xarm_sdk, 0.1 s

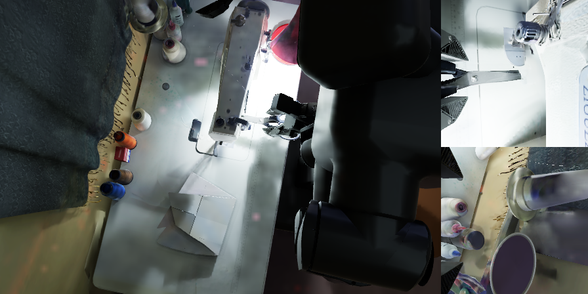R 370 -322 258, 77 25 -59, 30 -95 -1, 103. L 82 -72 51, 51 -3 -86, -5 -100 0, 50. Camera 185 208 1141, 3 -15 -99, -98 -20 0
right.set_servo_cartesian([370.5, -322.2, 257.7, -178.6, -53.9, 16.3])
right.set_gripper_position(850)
left.set_servo_cartesian([81.9, -71.8, 50.5, -179.9, -31.0, -3.0])
left.set_gripper_position(411)

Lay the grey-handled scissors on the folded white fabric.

left.set_servo_cartesian([81.6, -71.0, 51.8, -180.0, -30.9, -3.3])
left.set_gripper_position(58)
